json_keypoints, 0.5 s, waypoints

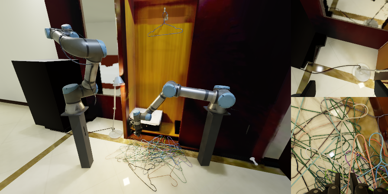R 149 86 259, 6 -5 -100, 78 -63 8, 18. L 380 710 1082, 49 0 -87, 1 -100 0, 88. Camera -946 46 1149, 93 -3 -35, -3 -100 1
{"right": {"points": [142.6, 92.9, 378.5, 134.7, 98.1, 257.4, 163.9, 74.6, 260.3]}, "left": {"points": [321.6, 709.9, 1187.0, 380.6, 656.4, 1082.3, 379.8, 763.9, 1082.2]}}

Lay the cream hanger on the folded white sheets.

{"right": {"points": [145.3, 89.5, 338.4, 136.9, 94.9, 217.3, 166.0, 71.4, 220.1]}}
